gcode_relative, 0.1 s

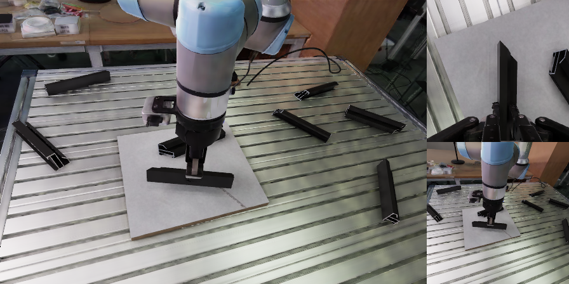R 449 -186 74, 0 0 -100, -95 31 0, 15. Camera 744 -295 494, -63 30 -72, 30 95 13

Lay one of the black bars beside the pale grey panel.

G91 G1 X20.7 Y-12.5 Z1.3 A0.0 B0.0 C3.6 S0.0
